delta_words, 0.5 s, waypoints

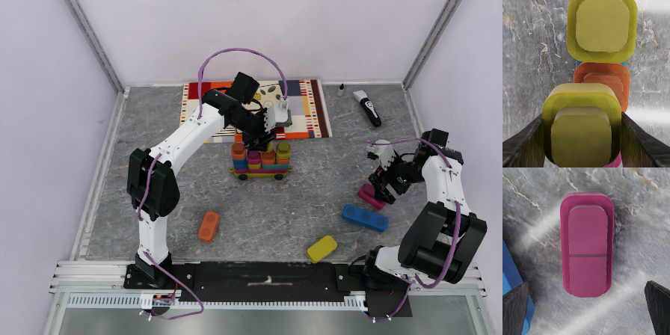R 368 856 408, -38 87 32, 65 0 76, 74. L 18 784 527, 66 75 6, 4 5 -100, 42. Camera 951, -3 87 49, 100 3 0

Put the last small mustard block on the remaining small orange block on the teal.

R left 3 down 30 away 5 tipright 1 close 8 L right 6 down 4 near 8 cw 1 close 18
